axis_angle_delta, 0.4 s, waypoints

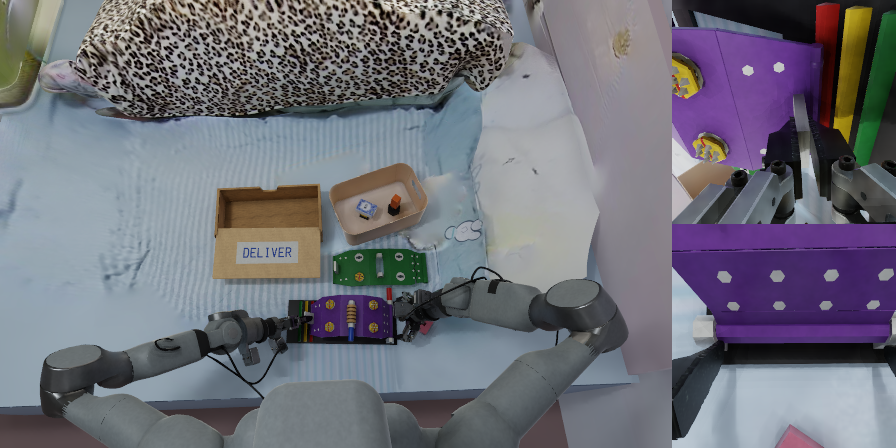R 345 -194 22, 2 45 -89, 100 -7 -1, 100. L 359 62 42, 30 -70 -65, 4 69 -73, 7. Camera 55 -22 1418, 40 -1 -91, -3 -100 -1

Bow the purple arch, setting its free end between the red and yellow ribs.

right position: -0.1 1.2 0.6; rotation: 0.88 -0.06 0.48 1.7; gripper: 10.0
left position: -0.3 -1.2 0.0; rotation: -0.98 0.05 -0.21 3.1; gripper: 0.0
